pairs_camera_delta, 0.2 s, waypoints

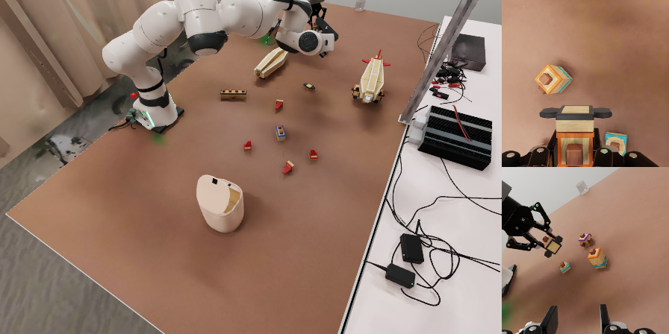R 310 -580 1302, 31 -36 88, 72 69 3, 44. L 364 -788 1534, 25 73 63, -95 5 32, 32. Camera 848, -3 -62 -78

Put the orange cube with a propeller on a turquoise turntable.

R: position x=+0 y=+0 z=+0 rotation rx=-0.1 ry=+0.0 rz=+0.0 grip=+1 | L: position x=-11 y=-37 z=+58 rotation rx=+7.7 ry=-8.5 rz=+10.1 grip=-32
